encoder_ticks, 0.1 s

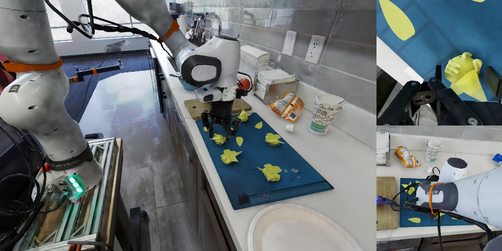R joints 5 9 -7 -135 1 144 132, 510 -16 25, -1 0 -100, 71 -70 -1, 61. Camera 289 -535 451, 17 82 -55, 97 -22 -4
2109,2155,1966,513,2060,3692,3545,61

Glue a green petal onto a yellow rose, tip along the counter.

2108,2112,1964,540,2050,3626,3523,60
